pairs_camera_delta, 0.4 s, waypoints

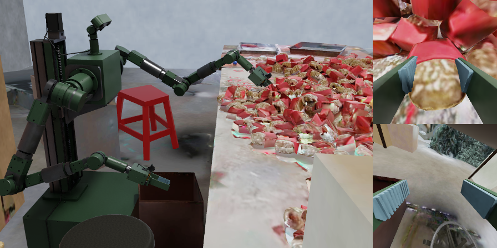R -81 240 1509, 92 38 4, 3 4 -100, 86. L 456 -171 1960, 73 68 -5, -36 32 -87, 46. Camera 537, 0 -94 -34

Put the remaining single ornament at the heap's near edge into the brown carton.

R: grip=-1 | L: position x=-13 y=-10 z=+9 rotation rx=+0.1 ry=+0.0 rz=+0.1 grip=-45
